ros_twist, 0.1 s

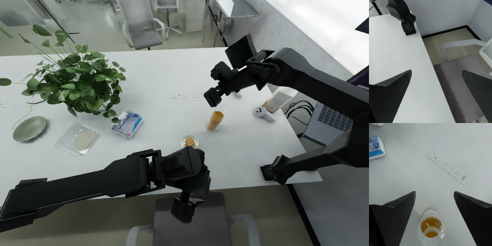R 335 -33 241, 44 38 -81, 67 -74 1, 64. L -20 52 187, -25 -68 -69, -94 34 0, 86. Camera -1 114 603, 46 -3 -88, -7 -100 0

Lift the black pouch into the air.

right_twist: {linear: {x: 0.048, y: -0.346, z: 0.018}, angular: {x: 0.00, y: -0.01, z: -0.74}}
right_gripper: {position: 0.065}
left_twist: {linear: {x: 0.000, y: 0.000, z: 0.000}, angular: {x: 0.00, y: 0.00, z: 0.00}}
left_gripper: {position: 0.086}
